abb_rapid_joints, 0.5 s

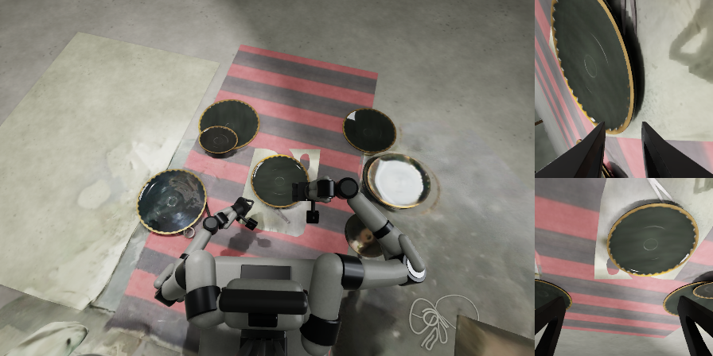R joints -25 64 -15 -138 -31 -48 -91, 395 -156 367, 30 -1 -95, -1 100 -1, 89. L joints 10 40 -19 -111 -73 -21 -27, 443 82 105, 54 -52 -66, -43 51 -75, 28. Camera -25 -8 1389, 43 1 -90, 3 -100 0
T_ROB_R: MoveAbsJ [-24.9,64.4,-14.7,-138.1,-30.8,-48.1,-90.9], vmax, fine, tool0;
T_ROB_R: g_MoveTo 89.0;
T_ROB_L: MoveAbsJ [9.5,39.7,-19.4,-110.6,-73.5,-21.5,-27.1], vmax, fine, tool0;
T_ROB_L: g_MoveTo 28.3;

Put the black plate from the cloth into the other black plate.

T_ROB_L: MoveAbsJ [10.9,32.8,-19.9,-103.3,-77.8,-19.1,-18.7], vmax, fine, tool0;
T_ROB_L: g_MoveTo 27.7;
